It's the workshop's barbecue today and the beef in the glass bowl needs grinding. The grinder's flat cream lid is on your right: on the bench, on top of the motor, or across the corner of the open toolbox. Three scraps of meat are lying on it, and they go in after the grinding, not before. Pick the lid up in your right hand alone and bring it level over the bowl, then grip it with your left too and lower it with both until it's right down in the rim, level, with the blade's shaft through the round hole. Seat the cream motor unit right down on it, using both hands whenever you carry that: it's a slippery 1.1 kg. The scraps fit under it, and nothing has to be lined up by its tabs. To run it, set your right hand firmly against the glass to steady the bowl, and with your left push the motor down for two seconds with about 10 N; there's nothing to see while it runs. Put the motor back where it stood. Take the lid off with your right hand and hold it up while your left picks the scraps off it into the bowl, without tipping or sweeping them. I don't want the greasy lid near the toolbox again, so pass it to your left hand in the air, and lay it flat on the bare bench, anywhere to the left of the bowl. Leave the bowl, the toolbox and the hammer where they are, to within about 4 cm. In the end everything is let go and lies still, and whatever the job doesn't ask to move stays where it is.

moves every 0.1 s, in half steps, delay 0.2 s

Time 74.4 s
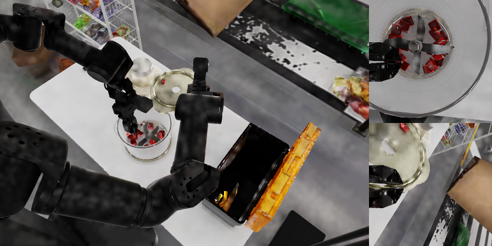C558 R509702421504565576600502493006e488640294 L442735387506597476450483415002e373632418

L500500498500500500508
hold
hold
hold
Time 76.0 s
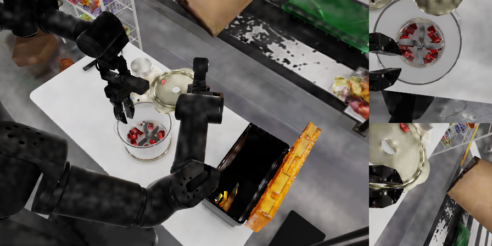C558 R509702421504565576600502493006e488640294 L441706386506597476449482416025e373621424

L552456597506502485509e487416526
L550484624510500486507
L551494618506502485500
L551502618506502485500
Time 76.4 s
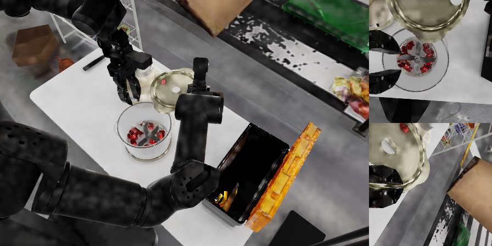C558 R509702421504565576600502493006e488640294 L450692399513596476446487417032e371607428

L552502616505502487500
L546500606505502487500
L544500597505502487500
L535500575504502491500
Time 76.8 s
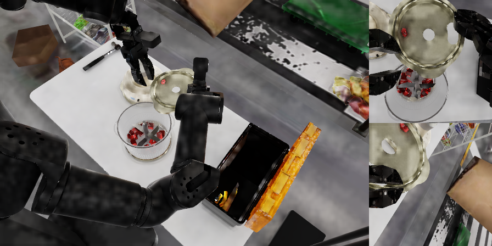C558 R509702421504565576600502493006e488640294 L461692421523595478443495418033e370604429

L525504558503502495500
L512504528
L501504513e498512500
Le496510501
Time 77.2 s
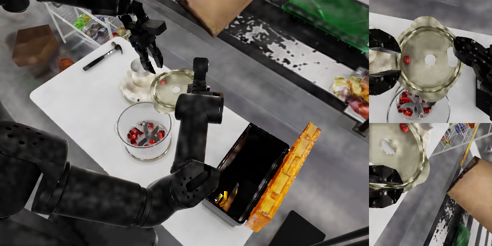C558 R509702421504565576600502493006e488640294 L467692435529594480441500419033e373605428

hold
hold
hold
L512516493
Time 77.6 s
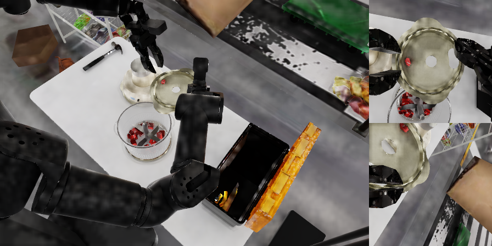C558 R509702421504565576600502493006e488640294 L468692436529594480441500419033e373606427

L525534483500500498500
L532544473499500496500
L529544476
L518534486
L511526490
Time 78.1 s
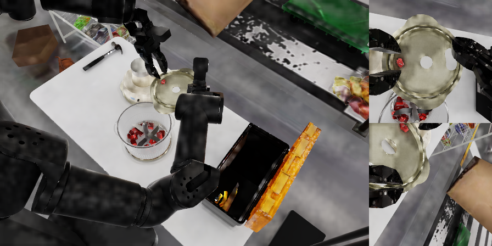C558 R509702421504565576600502493006e488640294 L472699433530593480442502419033e377610425

L504522499
L500522498
L498514500500500500466
L500506500500500500466
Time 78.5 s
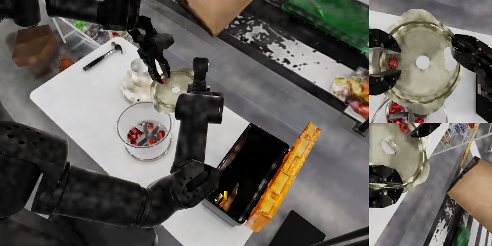C558 R509702421504565576600502493006e488640294 L474704431531593480442501419033e380613422

L500502500500502500476
L500502500500502500481
L500502500500500500481
L500502500500500500481
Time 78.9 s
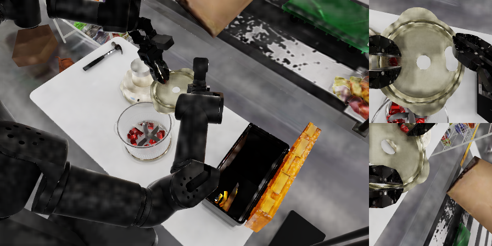C558 R509702421504565576600502493006e488640294 L474705431531593479441501419019e380614422

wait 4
L500482500
L500466500
L503452503
L503450505
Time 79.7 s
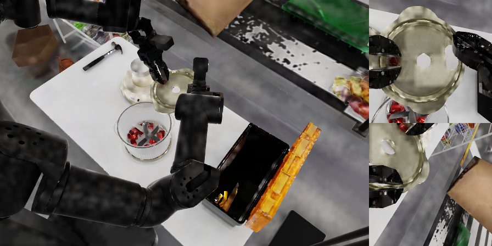C558 R509702421504565576600502493006e488640294 L474704431530593479441501419019e380613422

L501468502
L501486502e495502503
L500496502
hold
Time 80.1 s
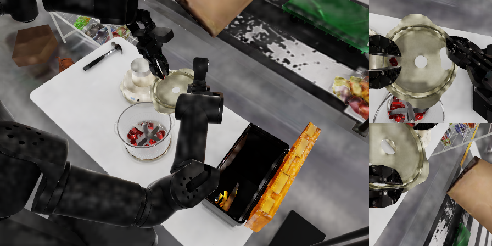C558 R509702421504565576600502493006e488640294 L474697431531593479441501419019e378610424

hold
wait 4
L485498478499498504490
L468498455498498508490
L452494428497498512490
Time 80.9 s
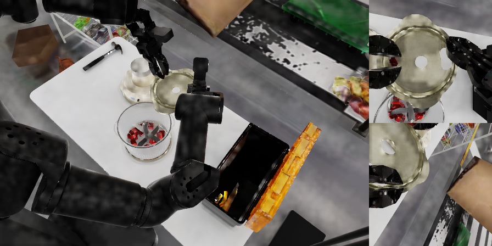C558 R509702421504565576600502493006e488640294 L473697430530593479442501419019e377610424

L440494417499496514490
L435492404499498514490
R500500500501500502494 L431492398496498516490
L429496396494498515490
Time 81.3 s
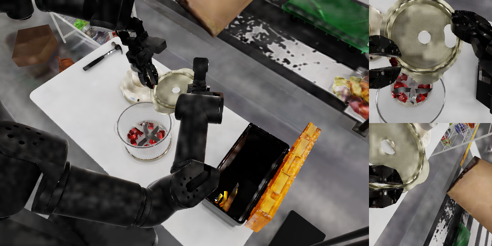C558 R509702421504565576600502493006e488640294 L462696416522595479445495417019e374610426

L429498396496498516490e498542491
L438518408496498516490
L451540414495498511490
L468566445496498507490
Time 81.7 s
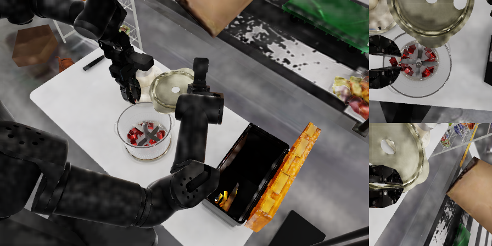C558 R509702421504564576600503493006e488640294 L447696397511597479448487415018e372615426

R500498500 L484582465495500505490e499528489
R500498500500500502494 L494590490500500502487e500514494
L494588499
L498586501
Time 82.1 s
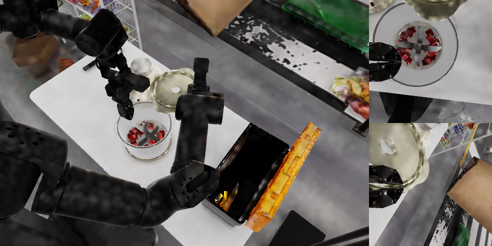C558 R509702421504564576600503493006e488640293 L442709387507597476450483415000e372624423

R500500500 L500500500
L500500500
L516506504
L494518500
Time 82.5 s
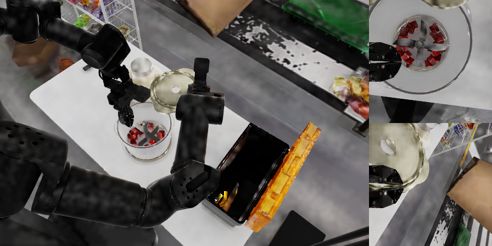C558 R509702421503564576600503493006e488640293 L442719387506597477450483415000e372627421

hold
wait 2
L502470499500500498524
L502440500500500498524
L509404506500500498519
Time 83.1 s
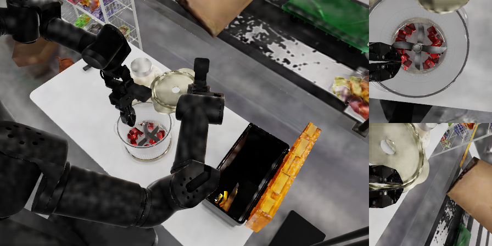C558 R509702421503564576600503493006e488640293 L442719387506597477450483415002e373626421

L510384511500498498507
L533390539500490490500
L551408566502484482500e487434528
L563448594503476478500e477448525
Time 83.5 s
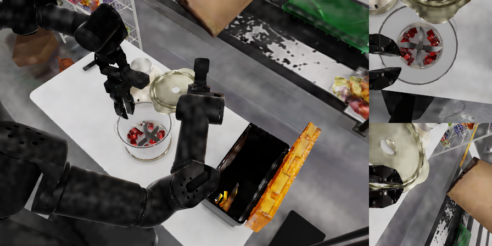C558 R509702421503565576600503493006e488640293 L443701388508597477451484415022e373620424

L573478611504470476500
L570498614501468478500
L572498609500470475500
L572500609502470476500
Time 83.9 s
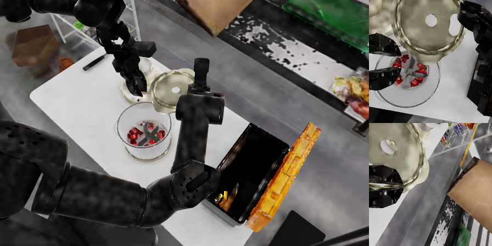C558 R509702421503565576600503493006e488640293 L457691407527594481464492407022e369613428

L570502608501470478500
L568502599501472478500
L566502593501474478500
L550502572500478484500
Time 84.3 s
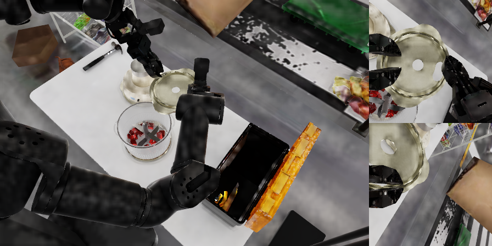C558 R509702421503565576600503493006e488640293 L473690430547588491484498401022e368615428

L538502555499482487500
L522500526500492494500
L505502505
hold
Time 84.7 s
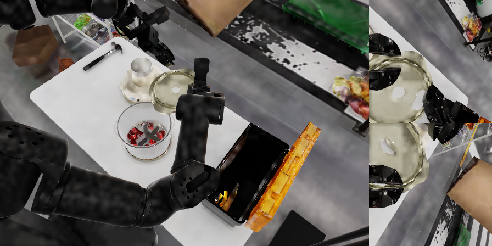C558 R509702421503565576600503493006e488640293 L483690444557582498498499400022e371618426

hold
hold
L513520499500500498500
L523538498
L512536495498500500500
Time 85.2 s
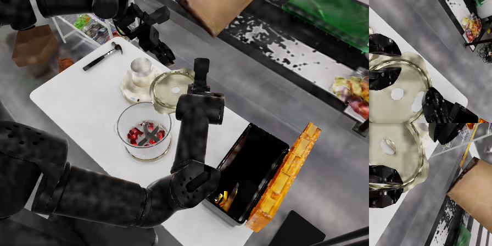C558 R509702421503565576600503493006e488640293 L484691444558581499499499400022e372618425

L509528496
L514528501500500498500
L514530495
L507524496499500498500
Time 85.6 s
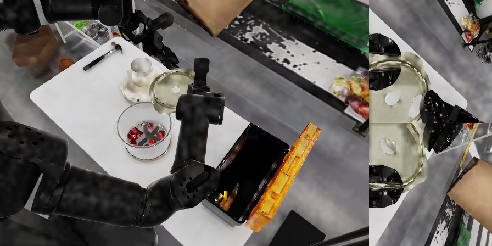C558 R509702421503565576600503493006e488640293 L487697444559581499499499400022e375621423

L505518497
L500520498
L502516499
L500516498
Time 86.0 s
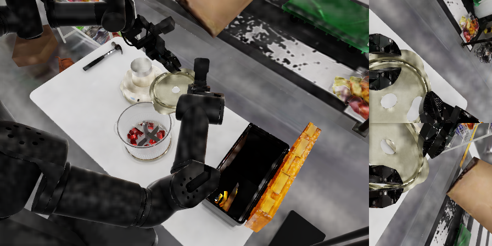C558 R509702421503565576600503493006e488640293 L489701444560580498499499400022e377623421

L500518500
L498518500
L499510498
L500504498
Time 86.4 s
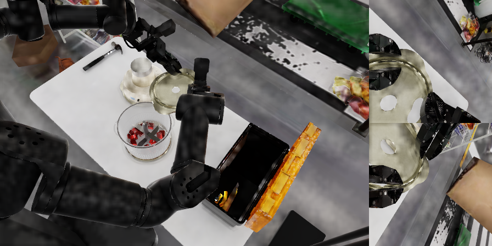C558 R509702421503565576600503493006e488640293 L489703444560580498498499400022e378624420

L500504500500500500477
L498504500500500500477
L498504500500500500485
L498504500500500500492
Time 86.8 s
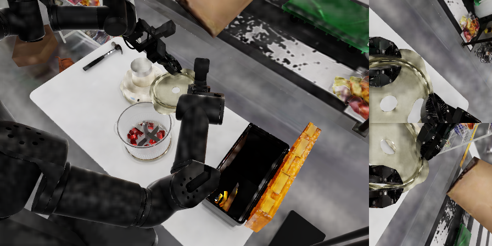C558 R509702421503565576600503493006e488640293 L490704444561580498498499400011e378624419

L498502500500500500492
L498502500500500500492
hold
hold
R500498500500500500520
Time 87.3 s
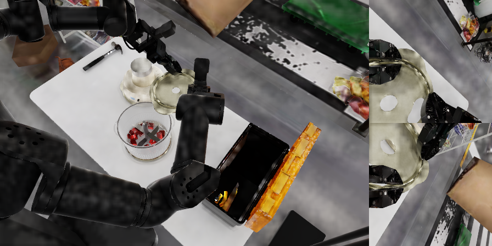C558 R509702421503565576600503493006e488640293 L490704443561579498498499400008e378624419

R500498500500500500520
R505472497500500500517
R508448494500500500507 L501496502
R536436470500500498540 L501496502
R553444443500500498540
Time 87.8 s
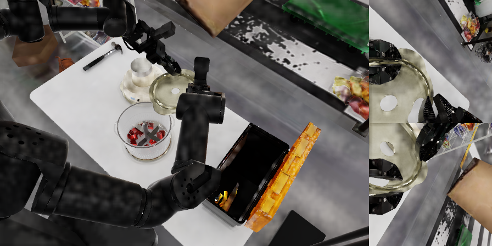C558 R509699421502565576600504493024e489639292 L489705443560580498498499400008e377625420

R562458435500502498540 L477492501500494502492
R547466444500500500527 L451486500500490502492
R522486468498500500515 L419482501497484503492
R508496492498502500507 L401482500497480505492
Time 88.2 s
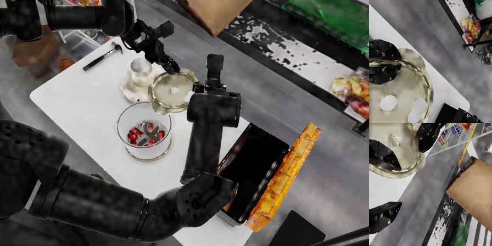C558 R519688410503564577600504493068e493633284 L486703444560580500501500400008e373625421

R496504499 L389480499497478503492
L384482496497476503492
L376492494495476503492
L378498492496476501492
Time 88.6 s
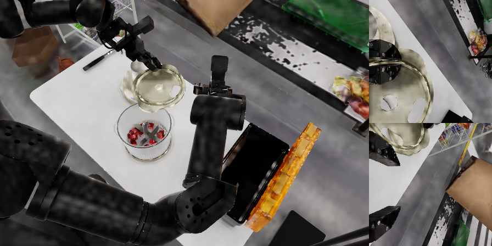C558 R521687408503565576600504493079e493631282 L466699444557582509517499401008e353628427

L374506491498474501492
L375506489498476500492
L375508489498476500492
L372508493498474501492e382484469
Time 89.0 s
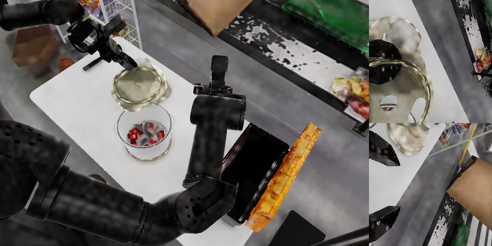C558 R521687408503565576600504493079e493631282 L441698443554582519535498406008e329630426

L373512489498476501492e387472466
L373518489498476501492
L372528485497474503492
L372536485499474504492
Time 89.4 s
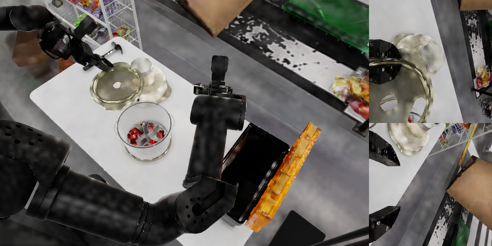C558 R521687408503565576600504492079e493631282 L416698443550582528551498414008e306625421

L385560482499480504492
L395582482497482503492
L426606482495488503492
L450622487497492503492
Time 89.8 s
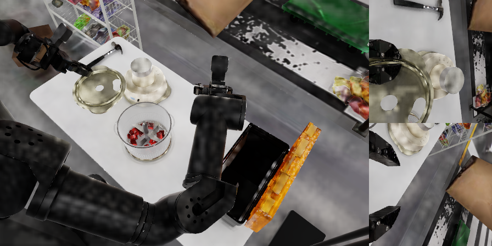C558 R521687408503565576600504492079e493631282 L393706441545581537565498424008e291614415

L468622486498494501492
L470618486498494501492
L478598490
L486584490
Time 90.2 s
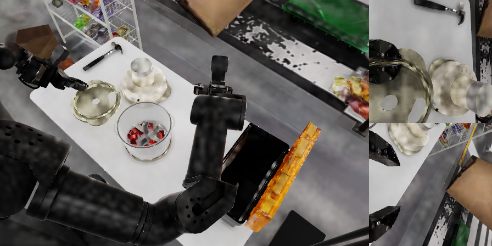C558 R521687408503565576600504492079e493631282 L384729440542582539570498428007e290621412

L495564495
L498554493e510544478
L501536496e507532481
L499524496
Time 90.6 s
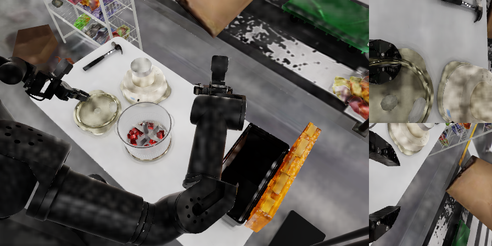C558 R521687408503565576600504492079e493631282 L381744439541582539570498429007e293631408

L500518500
L500516500
L500510498
L499508496
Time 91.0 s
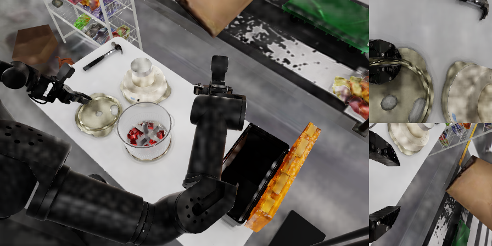C558 R521687408503565576600504492079e493631282 L381749439541582539571498429007e294636406

L497506495
L495506495
L495506495
L495506495
L495506495
L495506495
L495506495498498501519
L495506495498498501519
L495506495500500502515
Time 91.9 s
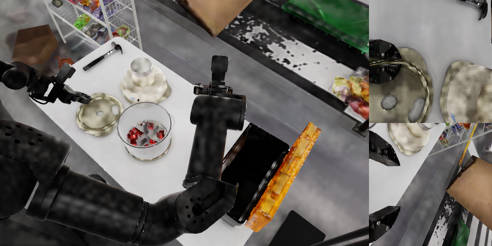C558 R521687408503565576600504492079e493631282 L382749440542582539571498429008e294636406

L494506499500500502506
L495484497
L493462496
L491444496500500500540
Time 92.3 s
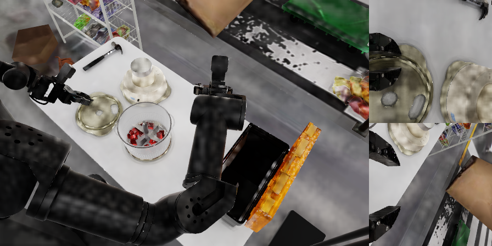C558 R521687408503565576600504492079e493631282 L382749439541582539571497430024e294635406

L487438493500500500540
L480426483500500500540
L473414477500500500527
L471424474500500502516
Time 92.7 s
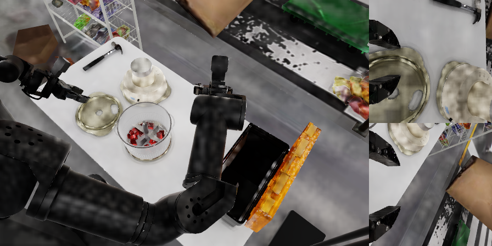C558 R521687408503565576600504492079e493631282 L380737437541583539571497430058e290626408

L476436480501500502507
L487466486
L493492494
hold
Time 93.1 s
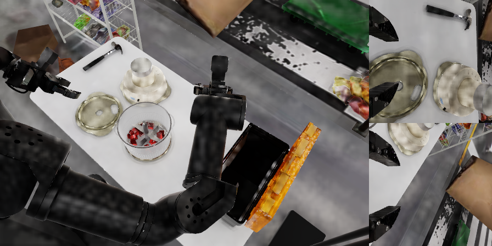C558 R521687408503565576600504492079e493631282 L375723433541583539571498430078e286612411

hold
hold
hold
hold
